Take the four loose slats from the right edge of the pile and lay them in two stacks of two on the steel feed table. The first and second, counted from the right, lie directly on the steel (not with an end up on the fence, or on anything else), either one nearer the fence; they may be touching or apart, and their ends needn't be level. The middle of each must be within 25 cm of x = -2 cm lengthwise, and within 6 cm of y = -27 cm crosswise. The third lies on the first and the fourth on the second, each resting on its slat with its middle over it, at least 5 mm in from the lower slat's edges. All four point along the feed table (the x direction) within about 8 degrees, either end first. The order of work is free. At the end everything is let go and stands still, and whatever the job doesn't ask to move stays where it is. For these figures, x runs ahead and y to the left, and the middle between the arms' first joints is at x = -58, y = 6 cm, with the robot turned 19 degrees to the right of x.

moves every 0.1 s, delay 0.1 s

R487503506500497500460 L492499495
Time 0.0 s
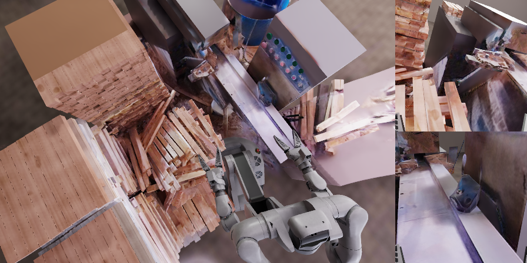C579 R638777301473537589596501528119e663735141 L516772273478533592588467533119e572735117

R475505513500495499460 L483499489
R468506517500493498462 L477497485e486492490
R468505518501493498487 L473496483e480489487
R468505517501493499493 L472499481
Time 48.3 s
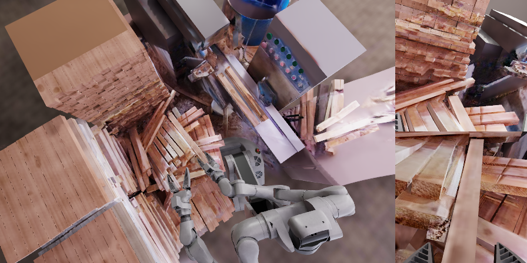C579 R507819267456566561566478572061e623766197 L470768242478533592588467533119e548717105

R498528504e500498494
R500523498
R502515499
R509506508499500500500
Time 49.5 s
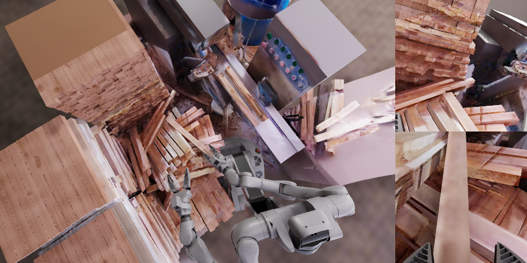C579 R517828279453565559561476575062e633772203 L470768242478533592588467533119e548717105

R495474503
R485473508499499502500
R479482512499499504500
R476488515499498505500
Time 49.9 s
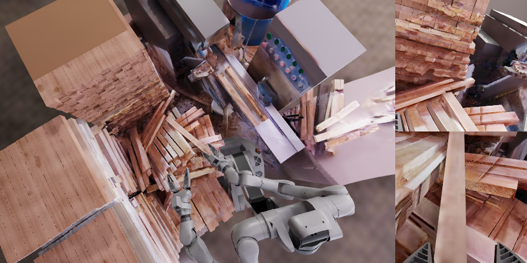C579 R513820282451565558561478576062e630771206 L470768242478533592588467533119e548717105

R474489515498498507500
R485493511499499505500
R487495509499499504500
R485498508499499504500
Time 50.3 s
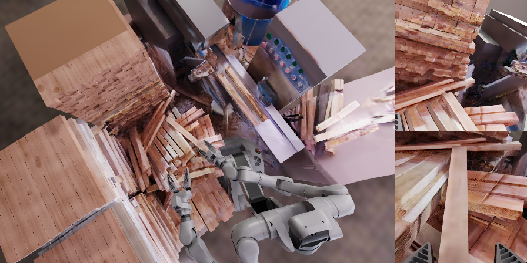C579 R507817286446563556560483578062e627770210 L470768242478533592588467533119e548717105

R484497511499499504500
R489497506e499499513
R492497505e499499512
R492498506500500502500
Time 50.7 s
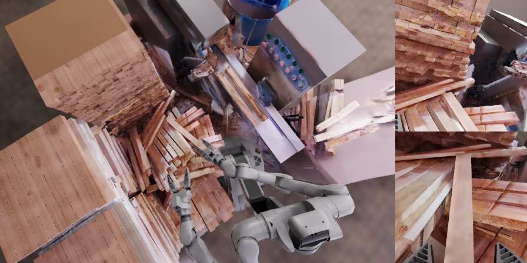C579 R502816289443562554560486579062e626769214 L470768242478533592588467533119e548717105

R491499505
R492499503
R493499502500499502500
R493499502
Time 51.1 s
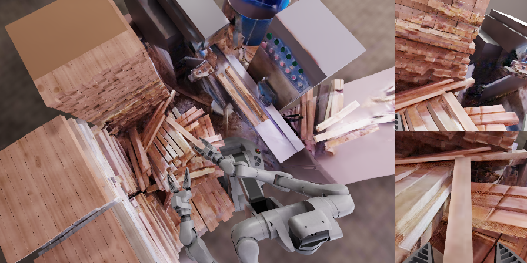C579 R500816290442560555560487579062e625769216 L470768242478533592588467533119e548717105

R494500502
R494500501
R494498501499500501500
R496499500e501500508
